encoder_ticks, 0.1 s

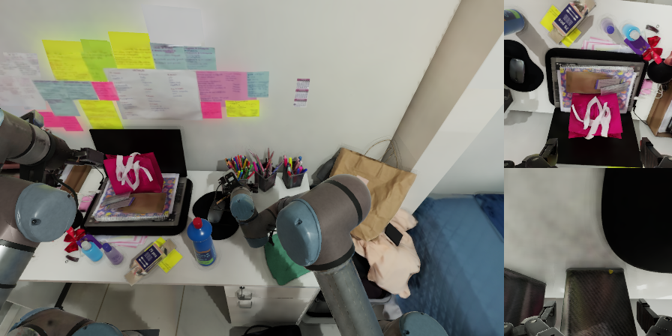R joints 124 -44 104 -197 -115 22, 609 52 45, 80 3 -60, -3 100 1, 87. L joints 73 -126 111 -103 -81 -16, 377 453 434, 50 1 -87, -4 100 -1, 87. Camera -97 45 947, 66 -4 -75, -4 -100 2
3461,1543,3229,-199,741,2295,87,2878,613,3310,875,1126,1862,87

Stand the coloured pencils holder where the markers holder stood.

3499,1460,3316,-190,713,2323,88,2878,613,3310,875,1126,1862,88
